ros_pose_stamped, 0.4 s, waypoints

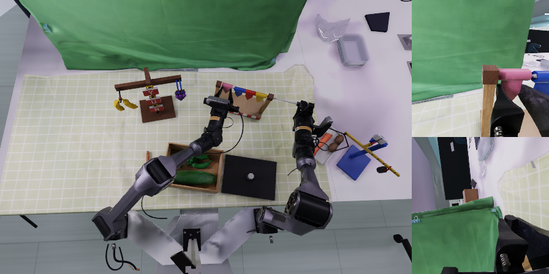R 418 -445 187, 90 -27 -34, -33 8 -94, 17. L 501 -149 157, 95 -31 -4, -31 -95 2, 29. Camera 22 1 1045, 30 -7 -95, -4 -100 6
right_pose: {position: {x: 0.4182, y: -0.4450, z: 0.1868}, orientation: {x: -0.493, y: 0.652, z: -0.464, w: 0.341}}
right_gripper: {position: 0.0168}
left_pose: {position: {x: 0.5012, y: -0.1492, z: 0.1567}, orientation: {x: 0.714, y: -0.107, z: 0.682, w: 0.116}}
left_gripper: {position: 0.0293}

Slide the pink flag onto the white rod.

right_pose: {position: {x: 0.4182, y: -0.4450, z: 0.1868}, orientation: {x: -0.492, y: 0.652, z: -0.461, w: 0.346}}
right_gripper: {position: 0.0106}
left_pose: {position: {x: 0.4971, y: -0.1511, z: 0.1567}, orientation: {x: 0.712, y: -0.114, z: 0.683, w: 0.113}}
left_gripper: {position: 0.0191}
